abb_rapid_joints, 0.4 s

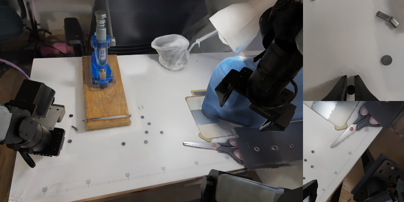R joints -25 61 69 -91 4 29, 136 -306 227, 8 -11 -99, -81 -58 1, 89. L joints -23 87 31 -13 -2 -4, 260 125 14, 34 -11 -93, -32 -95 -1, 8. Camera -78 7 563, 62 -27 -74, -25 -96 14
T_ROB_R: MoveAbsJ [-24.8,61.1,68.6,-90.9,4.1,29.3], vmax, fine, tool0;
T_ROB_R: g_MoveTo 88.7;
T_ROB_L: MoveAbsJ [-23.4,87.1,31.4,-13.3,-1.9,-4.2], vmax, fine, tool0;
T_ROB_L: g_MoveTo 8.0;

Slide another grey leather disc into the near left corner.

T_ROB_R: g_MoveTo 89.6;
T_ROB_L: MoveAbsJ [-24.6,78.2,23.0,-17.6,-2.1,-5.4], vmax, fine, tool0;
T_ROB_L: g_MoveTo 8.3;
